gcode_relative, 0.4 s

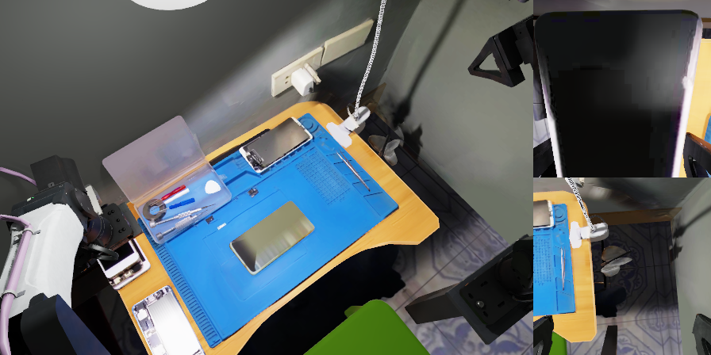R 280 -360 305, 48 -2 -88, 0 -100 2, 90. L 447 277 17, 14 0 -99, 7 -100 1, 75. Camera 130 129 707, 36 -23 -90, -53 -85 0

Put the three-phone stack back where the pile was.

T2 G91 G1 X0.4 Y-0.4 Z0.5 A0.2 B-0.2 C0.0 S87.3
